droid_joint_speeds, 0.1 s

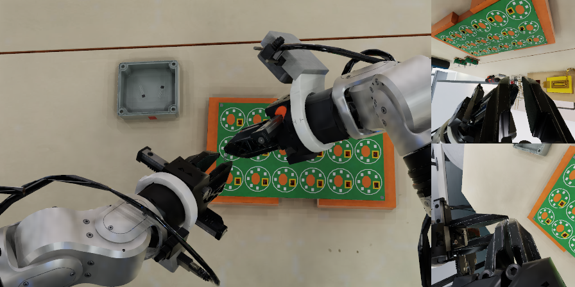R joints -80 -30 45 41 66 73 48, 312 18 125, -10 81 -58, 57 -43 -70, 1. L joints -78 68 -74 -30 67 -25 -37, 296 34 118, 56 -44 -70, 55 83 -8, 14. Camera 163 -12 690, 26 9 -96, 1 -100 -8

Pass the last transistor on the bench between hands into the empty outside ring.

[0.48, -0.28, -1.00, -0.82, 0.87, 0.63, -1.87, 1.00, 0.14, 0.14, 0.10, -0.09, -0.46, 0.31, -0.12, 0.62]
